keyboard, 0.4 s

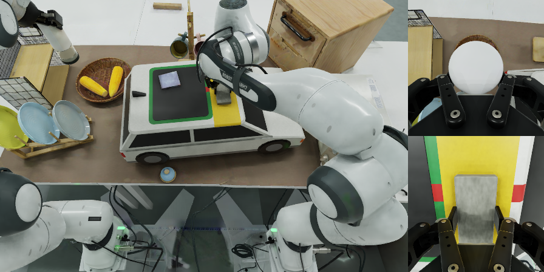R 57 722 581, -2 100 1, 99 2 10, 52. L -508 530 695, -2 82 57, 100 0 4, 62. Camera 979, -1 88 48, 100 2 0

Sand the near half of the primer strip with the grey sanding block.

R> a1 f1 w9 x40 L> x40
